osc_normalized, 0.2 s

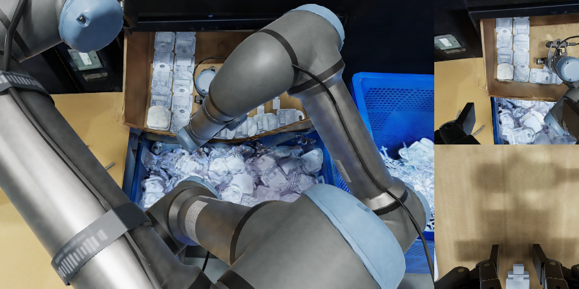R 651 101 -56, 48 0 -87, -4 -100 -2, 37. L 374 281 485, 52 3 -86, 1 -100 -3, 88. Camera -146 22 856, 55 5 -83, 5 -100 -3

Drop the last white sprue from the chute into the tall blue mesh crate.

[-0.008, -0.003, -0.003, 0.000, 0.000, 0.000, 0.16, 0.000, 0.000, 0.000, 0.000, 0.000, 0.000, -1.00]
